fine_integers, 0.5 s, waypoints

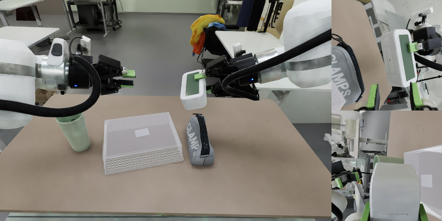R 451 -112 268, 16 91 -39, 8 -41 -91, 48. L 423 100 296, 24 -95 -19, -27 -26 93, 35. Camera -62 3 566, 78 -1 -62, 0 -100 2
45140,-11196,26812,-19794,303,-2125,4770,42278,10024,29635,17819,-760,4238,3501

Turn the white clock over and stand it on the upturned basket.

47374,-4724,28121,-14421,-36,-2786,790,42298,8564,29952,17481,48,4103,3556
